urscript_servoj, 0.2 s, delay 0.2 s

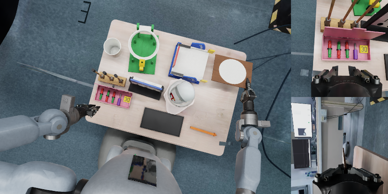R joints -70 51 23 73 126 -13 -13, 539 -433 104, 95 14 -27, -27 -3 -96, 4. L joints 68 8 22 -132 -106 6 -22, 209 271 127, 26 -25 -93, 0 -97 26, 26. Camera 273 36 1138, 4 1 -100, 26 -97 0
servoj([-1.2198, 0.8878, 0.4056, 1.2716, 2.1932, -0.2268, -0.2207]) # right
rq_move(245) # right
servoj([1.1823, 0.1468, 0.3861, -2.3118, -1.8509, 0.1013, -0.3865]) # left
rq_move(191) # left

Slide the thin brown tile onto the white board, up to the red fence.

servoj([-1.2349, 0.9241, 0.3869, 1.3294, 2.1705, -0.1633, -0.1938]) # right
rq_move(255) # right
